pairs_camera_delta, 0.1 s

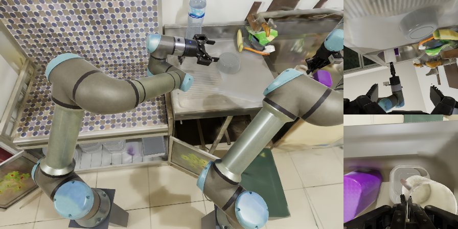R 731 -228 1052, -2 52 85, -100 4 -5, 4. L 206 -293 914, 94 -1 33, -11 -94 31, 88. Camera 984, 2 -54 -84

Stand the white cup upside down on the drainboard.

R: position x=-6 y=-24 z=-63 rotation rx=+0.3 ry=+0.2 rz=+0.0 grip=-4 | L: position x=+0 y=+0 z=+0 rotation rx=+0.0 ry=+0.0 rz=+0.0 grip=-1
